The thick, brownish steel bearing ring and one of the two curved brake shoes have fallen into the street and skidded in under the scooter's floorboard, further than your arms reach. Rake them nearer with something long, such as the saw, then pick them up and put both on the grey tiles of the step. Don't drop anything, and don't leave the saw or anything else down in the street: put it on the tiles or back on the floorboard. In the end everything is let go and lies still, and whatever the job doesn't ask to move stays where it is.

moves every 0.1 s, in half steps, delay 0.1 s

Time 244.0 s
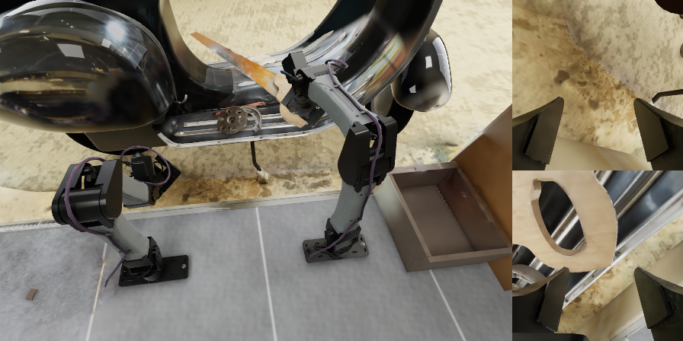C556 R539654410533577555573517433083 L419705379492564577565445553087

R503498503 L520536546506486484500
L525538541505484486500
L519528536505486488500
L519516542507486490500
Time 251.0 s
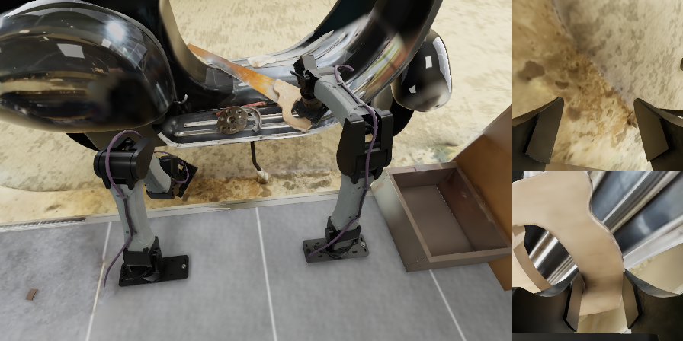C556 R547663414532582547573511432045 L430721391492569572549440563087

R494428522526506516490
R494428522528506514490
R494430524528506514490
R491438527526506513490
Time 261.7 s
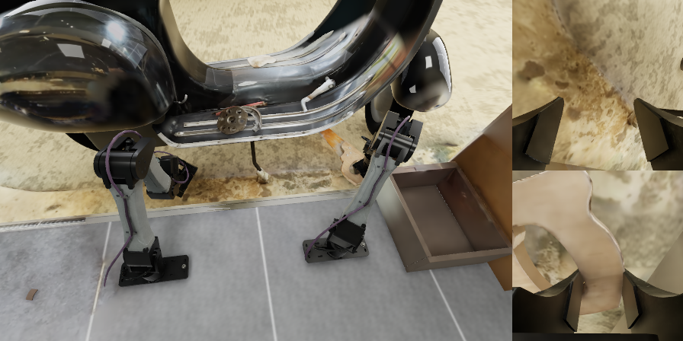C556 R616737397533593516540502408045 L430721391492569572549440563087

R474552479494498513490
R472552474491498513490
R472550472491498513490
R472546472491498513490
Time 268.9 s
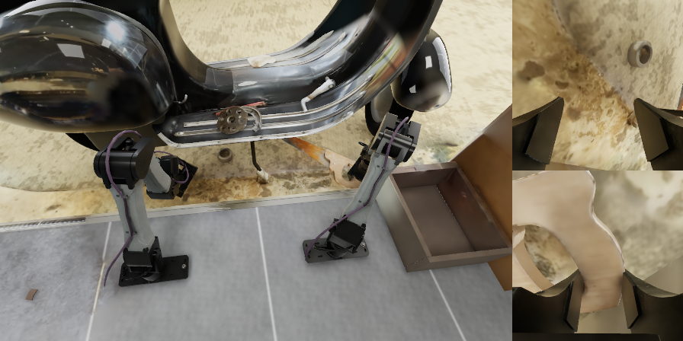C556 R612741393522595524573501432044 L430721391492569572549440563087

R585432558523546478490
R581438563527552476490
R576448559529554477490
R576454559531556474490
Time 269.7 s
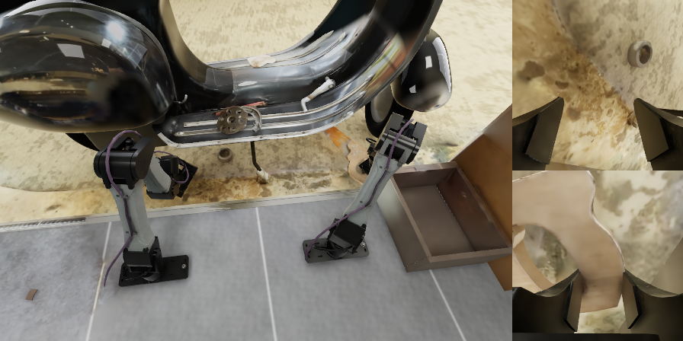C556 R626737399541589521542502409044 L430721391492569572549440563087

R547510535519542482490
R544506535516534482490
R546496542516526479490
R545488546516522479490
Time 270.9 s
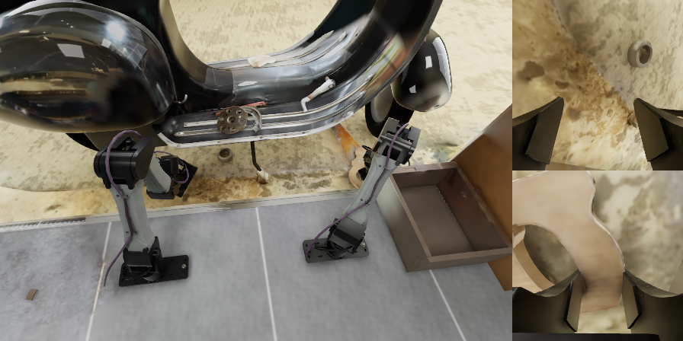C556 R628749397546588510520500402044 L430721391492569572549440563087

R537470545515510481490
R537470545515510481490
R533472541513510482490
R524478533512506487490
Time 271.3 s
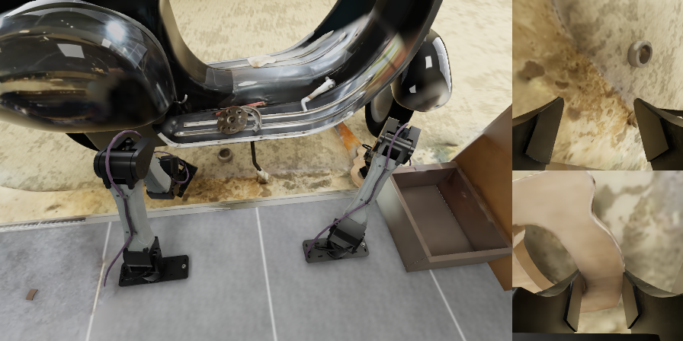C556 R630748399550586511518502402044 L430721391492569572549440563087

R514486518508504491490
R505494507
R501496501
hold
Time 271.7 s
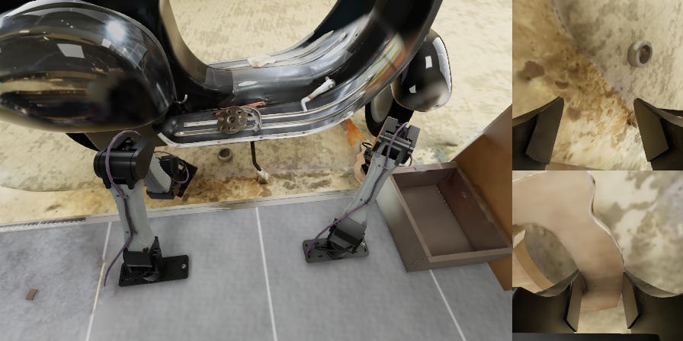C556 R633746402554583513516505401044 L430721391492569572549440563087

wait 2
R494502492493500502490
R488506484489500503490
R486506479480500501490
R486506477475498501490
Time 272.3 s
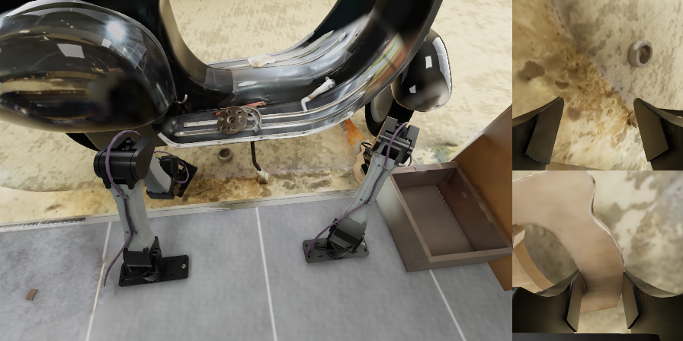C556 R633746402555583512516504401044 L430721391492569572549440563087

R495506482473492500490 L507500495497500500500
R501508484475486501490 L514502494494500500500
R511514488480476504490 L533506484489502503500
R517518491487466505490 L548510477482502505500
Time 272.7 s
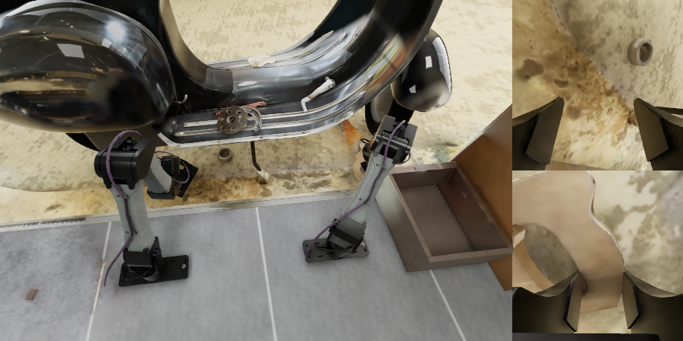C556 R633744404557582510519499402044 L432722390493570571550441563087

R520518496492462506490 L562510473478502510500
R524518506498460509490 L567506477478500512500
R520518505498468509490 L543498485484496512500
R516516509498464509490 L541500488485498516500
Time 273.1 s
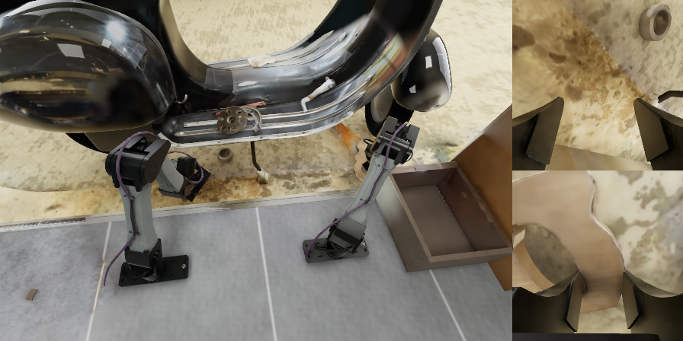C556 R637744404556582515531496405044 L445726385495577563557450565087

R509516517498460509490 L545504489485500522500
R499518516498462509490 L532500494488498519500
R497520519498458511490 L544506497490504523500
R497522519498454511490 L541520494487506532500
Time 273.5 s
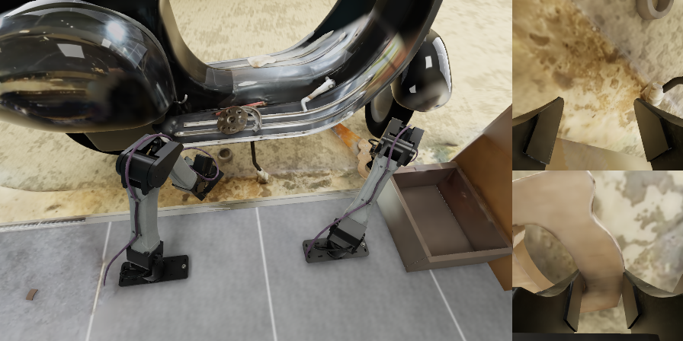C556 R641744406555581520540496408044 L456725385494579561564456564087

R498522523498450511490 L541526505491508540500
R498522523498448511490 L543530509493512543500
R494522522498448511490 L524536519498508547500
R491524522498448511490 L506542529502506551500
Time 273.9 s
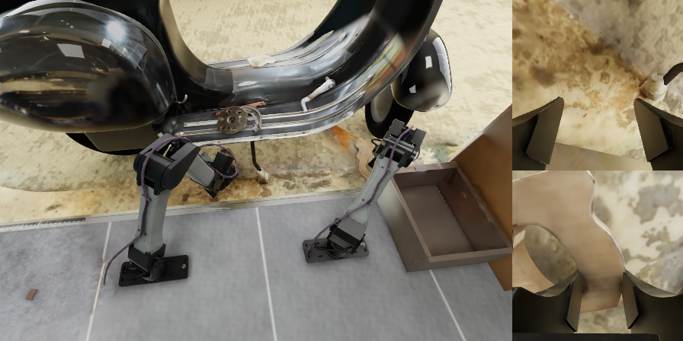C556 R644744409552580528553496415044 L468727388489578561573465558087

R487526518498446514490 L496550543509506552500
R484526518498446514490 L488550552514506550500
R478528512496446516490 L483546563518508549500
R474530511495448517490 L482536579522510544500
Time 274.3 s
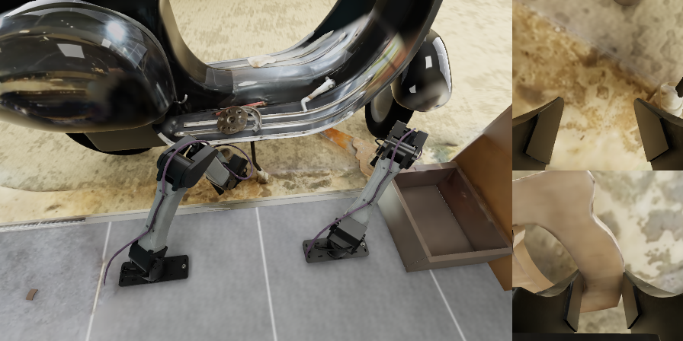C556 R647744413547580537565496424044 L471736395478572565582477553087

R469530504495456517490 L482516565520506534500
R463532499494458519490 L476508570521508530500
R459534492492456520490 L472504578523510532500
R460536491491460522490 L472504569520508526500
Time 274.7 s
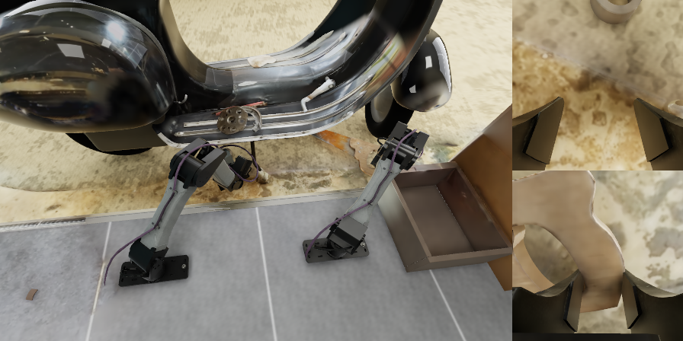C556 R648744416543580543575496434044 L472741405473563573588484546087

R454536488491458522490 L462504571518510527500
R450538484488458525490 L461502570518514527500
R450540481488462525490 L469498561517512520500
R448538483490462523490 L471496555517514520500
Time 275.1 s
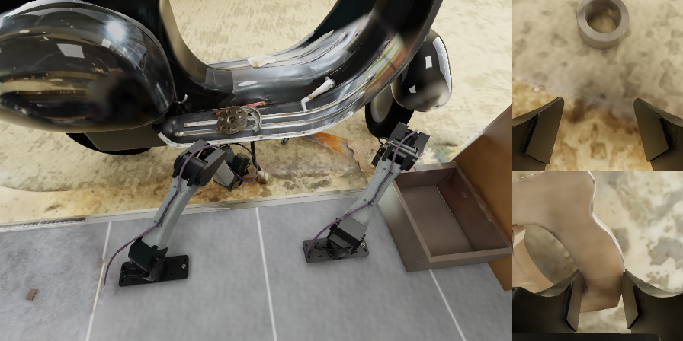C556 R648744418538580547581495442044 L469743414474554580592489538087

R448538483490462523490 L477490552517518520500
R450538481490466523490 L484492547515516516500
R454534485491466519490 L484490542513516515500
R458530486492468517490 L482488538515514513500
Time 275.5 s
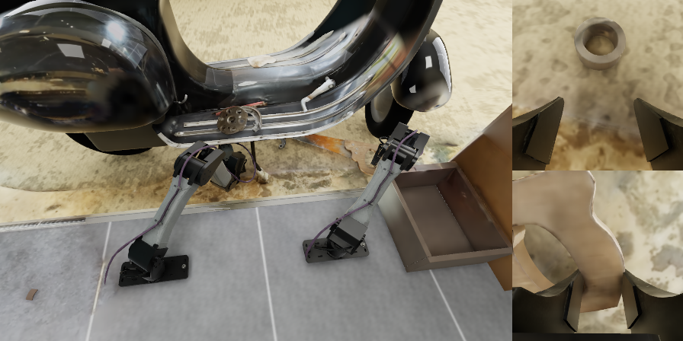C556 R647744419534580549586495448044 L466743420476546585595494531087

R461528486494470516490 L483488536513514512500
R463528488492470515490 L484490532512512511500
R466524490494470513490 L488494525509508508500
R469520496495468509490 L492494517506506505500
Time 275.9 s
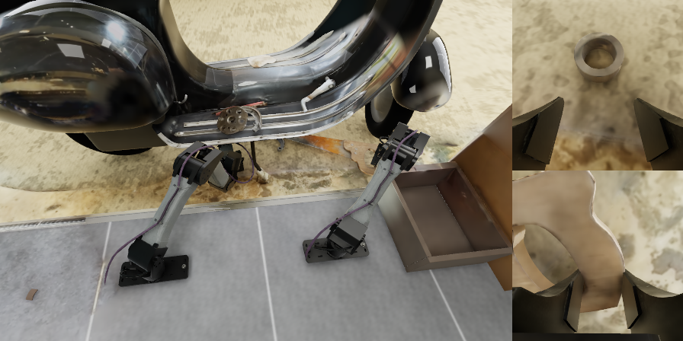C556 R647743419533580551587495451044 L465741424479541589597498525087

R470520497496466507490 L494498513504504504500
R472518498495466506490 L493500510
R471520493493468507490 L492502509
R468522490492470509490 L492504509
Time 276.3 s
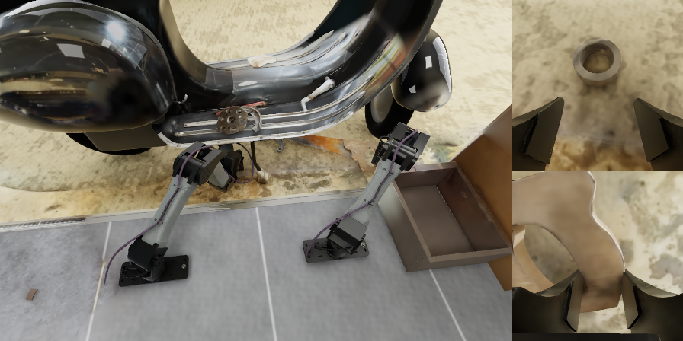C556 R648742421533578553588495453044 L465741425480539590597498523087

R468526484492470509490 L490504508
R468526484491472510490 L493502505
R468526484491472510490 L497500503
R467528483489472509490
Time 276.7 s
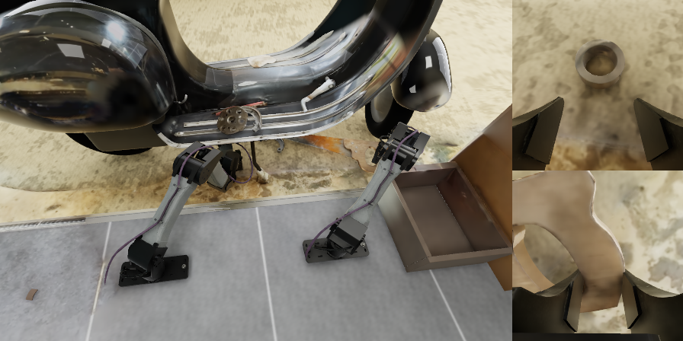C556 R648742422533577554589494454044 L463741425480539590597499523087

R465528482489472509490
R468528482489478509490
R471526482489482509490
R477524484492488509490
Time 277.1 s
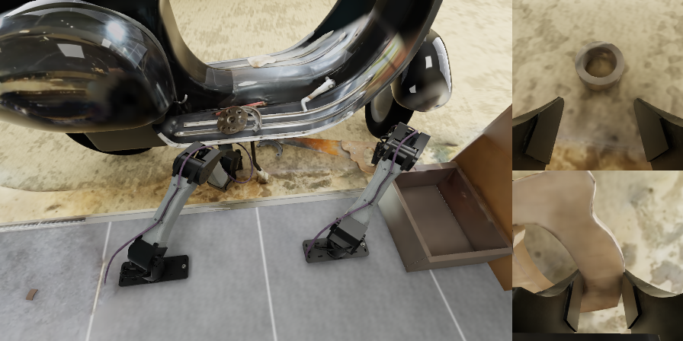C556 R646743422527578556592495462044 L464741426480538590597499522087

R484516488495494506490
R494506495
hold
R504496501
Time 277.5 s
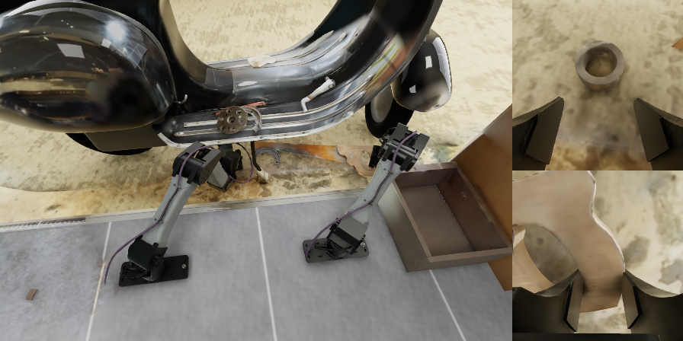C556 R643746419522581554595496468044 L464741426480538590597499522087

R504496501503506500490
R504496501
R504496501
R504496501
R504496501
R504496501
R503496503
R503496503
R504496501
R504496501
R504496501
R504494501
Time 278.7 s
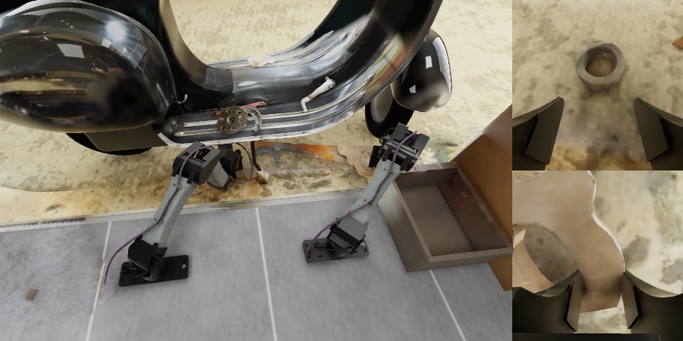C556 R643746419522581554594497467044 L464741426480538590597499522087

R504494501
R503496500
R503496500
R501496501
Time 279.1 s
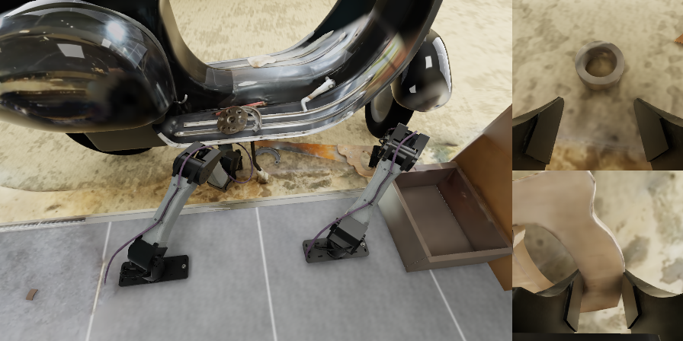C556 R643746419522581554594497466044 L464741426480538590597499522087

R503494503
R503494503
R503494503 L496506516
R503494503 L493514531
R501496501 L489520544
R503494503 L478526545
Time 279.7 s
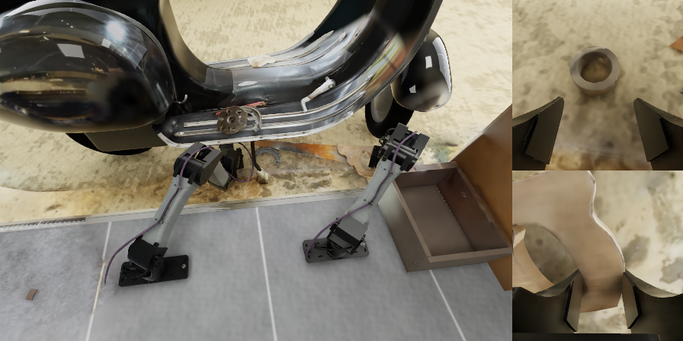C556 R643746419523581554594497466044 L465741429480536591597497522087

R501496501 L474524528493498505500
R501496501 L476524524493498505500
R501496501 L481524521493500505500
R501496501 L484522523493500505500
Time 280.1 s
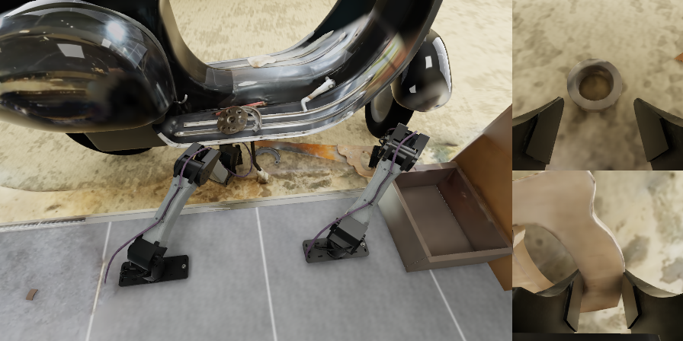C556 R643746419523581554594497466044 L463743436480536591597496523087

R501496501 L482520514493500505500
R501496501 L479518511493500505500
R501496501 L481516509493500505500
R501496501 L482516514495500506500
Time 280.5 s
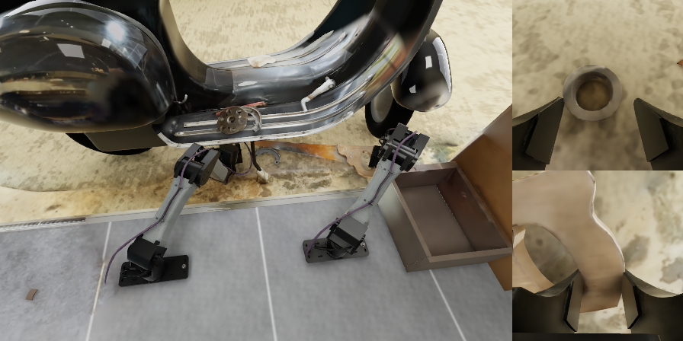C556 R643746419523581554594497466044 L463745439480537591597496523087

R501496501 L482516514495500506500
R501496501 L484516515495500506500
R501496501 L484516512494500503500
R501496501 L485512508494500503500
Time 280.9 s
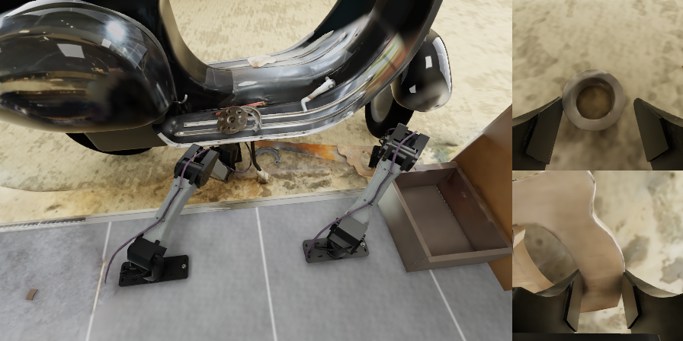C556 R643746419523581554594497466044 L462746441480537591597497523087

R500496503 L486510503494500503500
R501496501 L487508499496500504500
R501496501 L487508499
R500496503 L487508499
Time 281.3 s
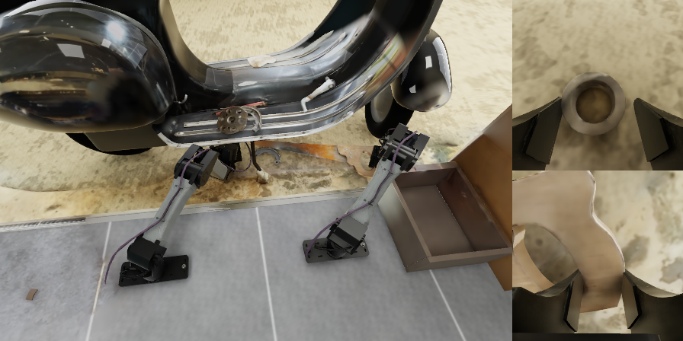C556 R643746419523581554594497466044 L462747442480537591597497523087

R500496503 L487508499
R501496501 L489506501
L489504501
L494502500
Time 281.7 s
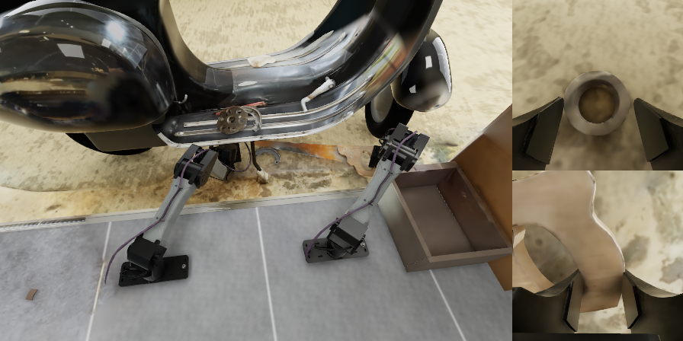C556 R643746419523581554594497466044 L461748442479538590597498523087

hold
hold
hold
hold
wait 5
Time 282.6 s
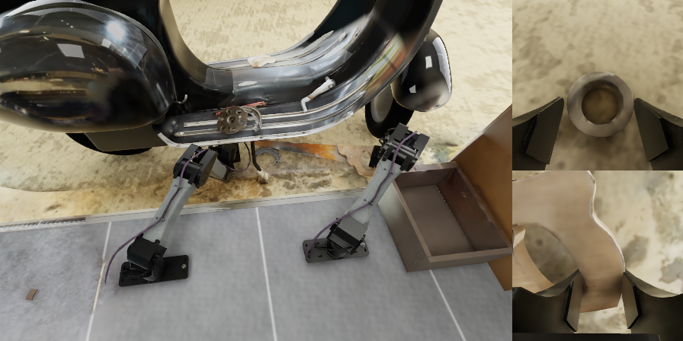C556 R643746419523581554594496466044 L460748442479538590597499523087

hold
hold
L501500499500500500465
L501500499500500500465
L500500500500500500477
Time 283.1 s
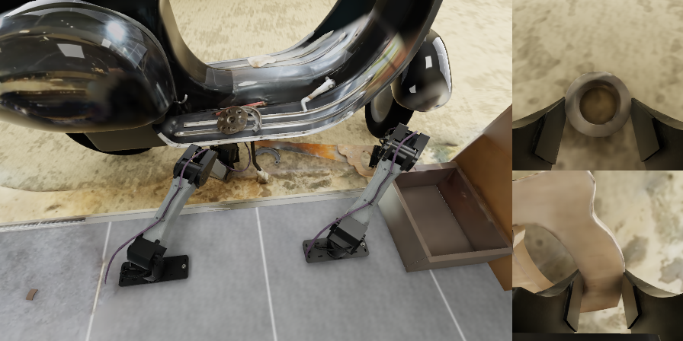C556 R643745419523581554594496466044 L460748442480538590597499522076

L501500499500500500477
L500500500500500500476
R499494501499504504490 L503472503506498497490
R499488501500508508490 L507442507510498495490
R497478497501514514490 L507416495518488492490
R497468494502520521490 L502388486525480490490
R498466496502520521490 L502378491529476489490
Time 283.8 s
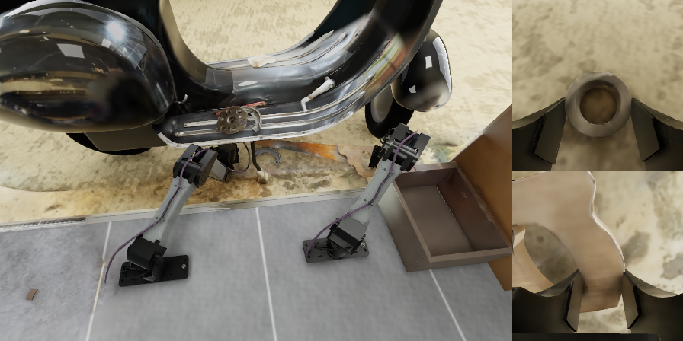C556 R643745418522582552593499464044 L460748440479539590597499523076

R489460479498524526490 L497378486533464487490
R477454463494528530490 L488378481538450486490
R468448446489528530490 L475382471538442486490
R460446431484528526490 L466388466536438484490
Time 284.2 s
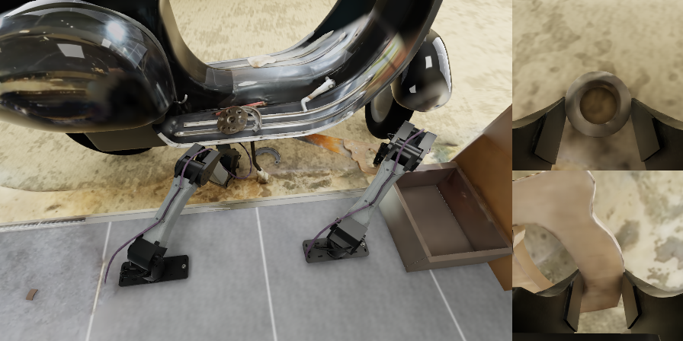C556 R644737415521584549588505453044 L458747430467539586594502535076

R459464433483524522490 L468392476535444486490
R457470431480520517490 L459398471533444487490
R459470430476518511490 L456404462532444489490
R463474434476516508490 L459410462528450490490
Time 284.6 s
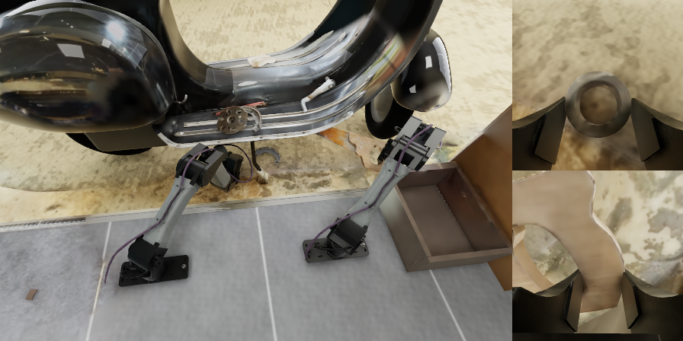C556 R641726408521587544583508444044 L453745421450536579584498554076

R463460439478512504490 L454410458528452490490
R464450445477510501490 L451408453529452492490
R462458449480508501490 L454408458529456494490
R463454455479506500490 L450406457528456496490
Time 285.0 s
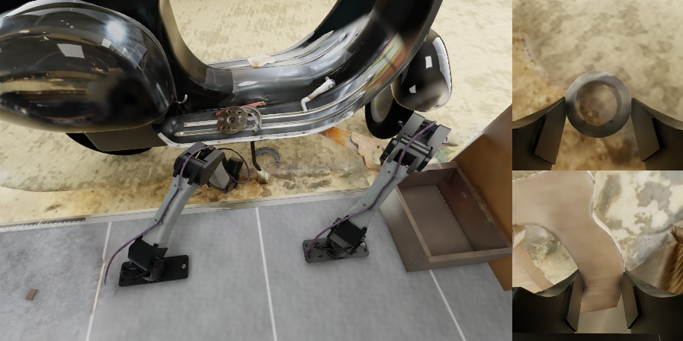C556 R639716400524590536579503439044 L446743411438536569573495568076

R459452459477506498490 L447404451530458497490
R456460462477504498490 L447406451528462499490
R459452465477502495490 L443400450528464502490
R463446466478502494490 L438398449527464503490
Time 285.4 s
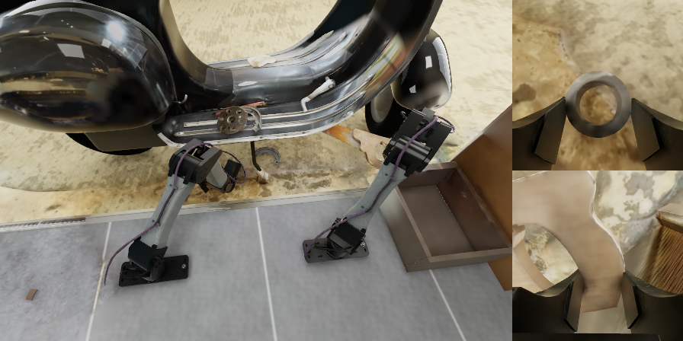C556 R636704397529591531578497437044 L440739403429537561562490578076

R469448466478504494490 L438398449526466504490
R473430467478504488490 L432384444526466504490
R477412468478502483490 L421374436524466506490
R483392471479500478490 L411362432520466508490
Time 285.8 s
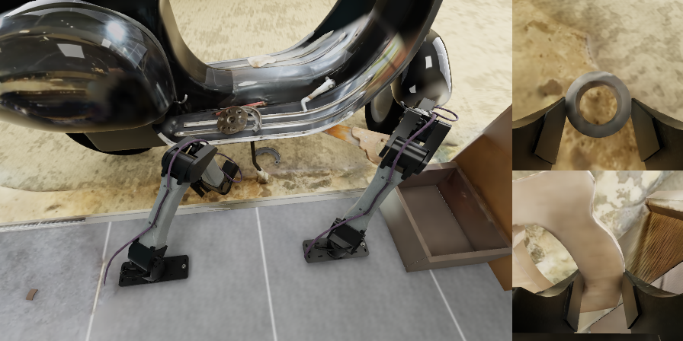C556 R632694393533591524577488438044 L435732394424538554552484584076

R492418482484500482490 L427382455519474512490
R496418478482500481490 L430384455516476512490
R500418470478498480490 L430382447513478509490
R501406463473496476490 L420370430509476508490
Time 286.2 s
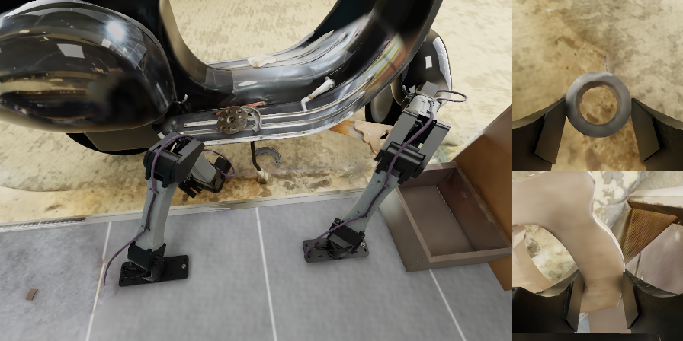C556 R631678391541589521576479438044 L427721387420538546542480589076

R508390459473492473490 L413364432507474507490
R516382455473492470490 L415370433506474505490
R528386442472492469490 L413384423500474506490
R538394432469494469490 L408394414495474506490
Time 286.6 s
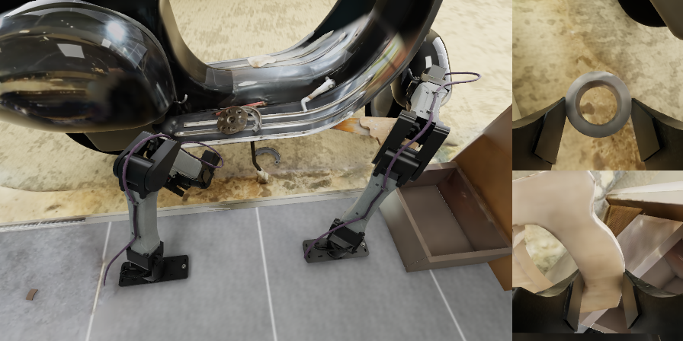C556 R632661387550585517574467442044 L417705380417539538531477592076

R540412423467494470490 L411408413493474507490
R543424420466494472490 L417420413495476509490
R546436423468496476490 L425432418495478509490
R545438422466494477490 L430440417495478509490
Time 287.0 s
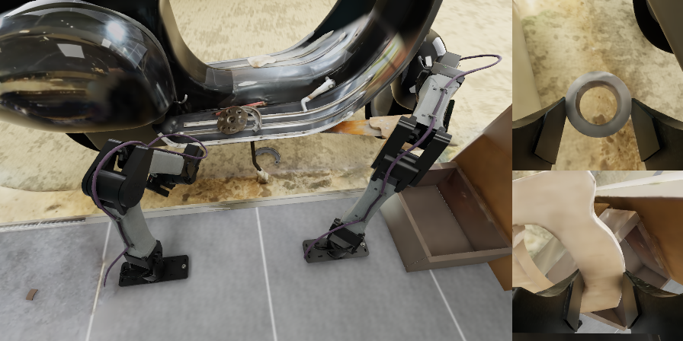C556 R636647378559580512572455448044 L406694371414542527519478596076

R539438422466490477490 L428442416495478509490
R533440419465490479490 L430444417496478510490
R506450416464484483490 L429446411493476510490
R483468414463480490490 L431450407493476510490
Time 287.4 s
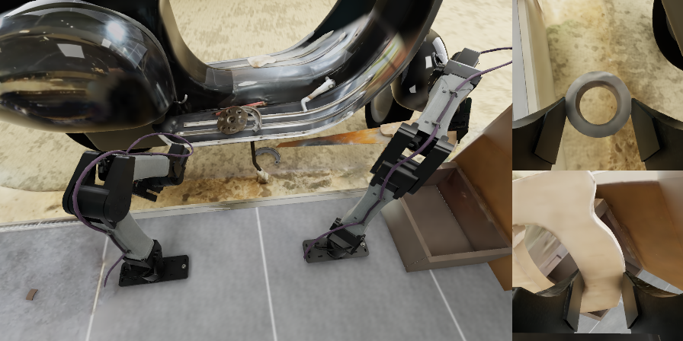C556 R641638367565576509570445455044 L397689362412545517509479597076

R469488421462480498490 L435454408491478510490
R452510440465482506490 L439460407491478510490
R442528460469484510490 L445464409489478512490
R428544475475484515490 L446468408488480510490
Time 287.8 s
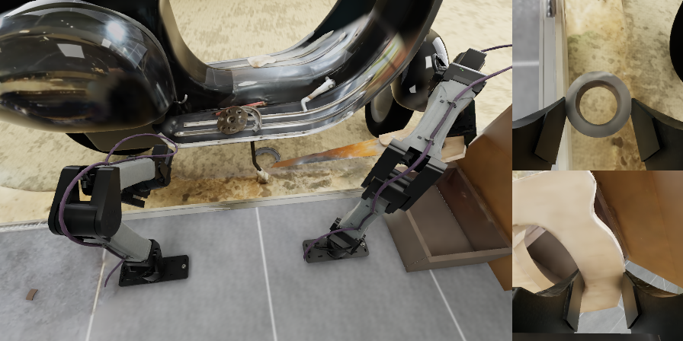C556 R634632356566575509572441465044 L389686353411546506496480598076

R437542483478486512490 L457472420488484510490
R434542486482490514490 L457472417488482510490
R430542488487494515490 L456472414488480510490
R420548489488494516490 L452474402488476510490
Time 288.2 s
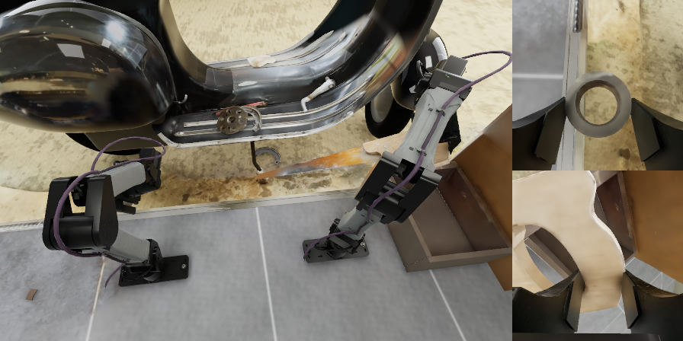C556 R623635354561579512578444472044 L383685344411546496487482597076

R437544489487496515490 L462474414488482510490
R436546487487496515490 L463476412488482510490
R431548486485498513490 L462476408488478510490
R419552488487496515490 L454476396488472510490
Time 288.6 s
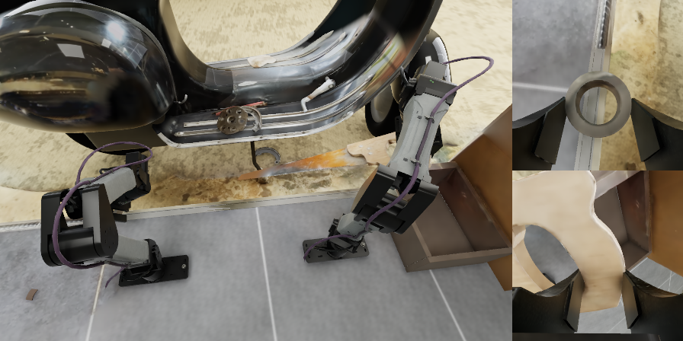C556 R612638354555582516582449475044 L377684334413547485476485596076

R439542487485498513490 L467476421491480510490
R441542484485498513490 L471478422491480510490
R436546485486500512490 L469478418492478512490
R421552485487498515490 L461476400492470515490
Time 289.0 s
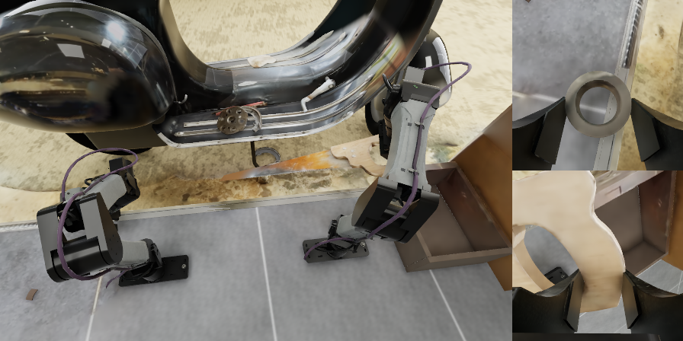C556 R601642353550585519586455477044 L372683324416547473464487592076

R440544486485498511490 L471476422492478515490
R441542484486500512490 L475476426491478513490
R436544487486500512490 L474474422489476515490
R420550487488498513490 L469474401491466516490
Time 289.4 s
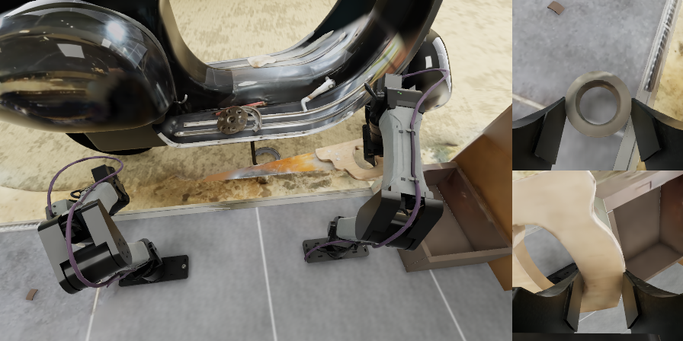C556 R590646353544587522589461479044 L367683313420546461452489587076

R440542486486498509490 L479474422489476515490
R440542483488500510490 L481472426489476515490
R436540485489500509490 L482470422488474516490
R422544488492500512490 L479470402488466516490
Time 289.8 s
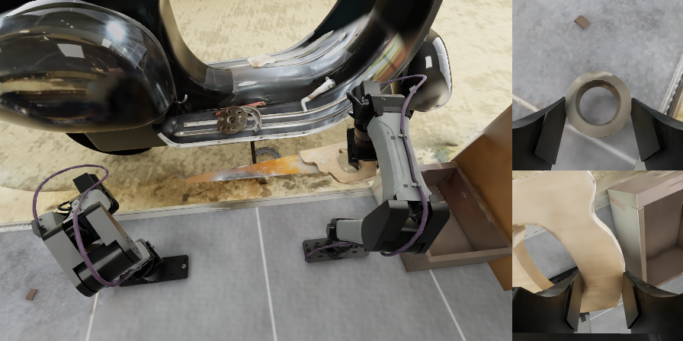C556 R579650353537589525593467482044 L364683303426545450440491580076

R440538489489500509490 L487472423487474515490
R440538489489502509490 L488472427487476515490
R434538492492502509490 L488470424487474515490
R420542492493500510490 L487470404485466516490
